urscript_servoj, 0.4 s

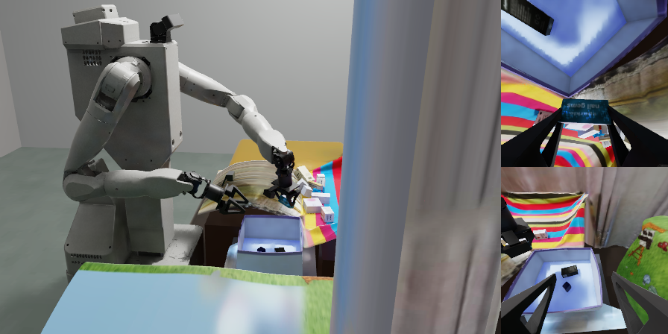R joints 31 -4 -3 125 -5 -27 -1, 443 -256 163, 92 -2 -38, -2 -100 0, 89. L joints 62 16 -90 -72 -33 17 84, 596 -22 83, 7 23 -97, -72 68 11, 62. Camera 622 -1756 866, -10 93 -34, 99 10 0
servoj([0.5375, -0.0614, -0.0545, 2.1786, -0.0817, -0.4657, -0.0105]) # right
rq_move(2) # right
servoj([1.0901, 0.2833, -1.5786, -1.2566, -0.5674, 0.2986, 1.4641]) # left
rq_move(80) # left

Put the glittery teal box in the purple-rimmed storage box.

servoj([0.9310, 0.1379, -1.5875, -1.0674, -0.6257, 0.4820, 1.2456]) # left
rq_move(91) # left
